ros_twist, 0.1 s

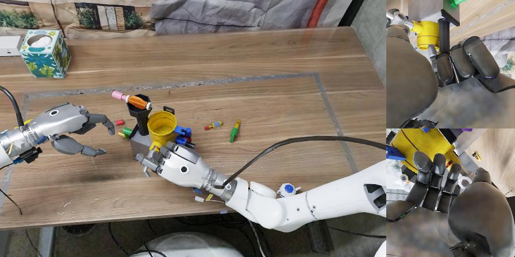R 414 76 129, 20 83 -52, 23 47 85, 44, tips -70 136 238, -71 192 235, -92 134 186, -105 129 163, -107 127 139. L 441 177 193, 6 -51 -86, 86 -41 30, 39, tips -74 136 220, -73 188 221, -36 153 135, -15 153 131, 1 157 123. Camera 23 -17 876, 55 -3 -84, -5 -100 0

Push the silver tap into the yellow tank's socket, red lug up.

right_twist: {linear: {x: 0.000, y: 0.000, z: 0.000}, angular: {x: 0.00, y: 0.00, z: 0.00}}
right_gripper: {position: 0.050}
right_thumb: {thumb_x: 0.000, thumb_y: 0.000, thumb_z: 0.000}
right_index: {index_x: 0.000, index_y: 0.000, index_z: 0.000}
right_middle: {middle_x: 0.000, middle_y: 0.000, middle_z: 0.000}
right_ring: {ring_x: 0.000, ring_y: 0.000, ring_z: 0.000}
right_little: {little_x: 0.000, little_y: 0.000, little_z: 0.000}
left_twist: {linear: {x: 0.000, y: 0.000, z: 0.000}, angular: {x: 0.00, y: 0.00, z: 0.00}}
left_gripper: {position: 0.041}
left_thumb: {thumb_x: 0.000, thumb_y: 0.000, thumb_z: 0.000}
left_index: {index_x: 0.000, index_y: 0.000, index_z: 0.000}
left_middle: {middle_x: 0.000, middle_y: 0.000, middle_z: 0.000}
left_ring: {ring_x: 0.000, ring_y: 0.000, ring_z: 0.000}
left_little: {little_x: 0.000, little_y: 0.000, little_z: 0.000}
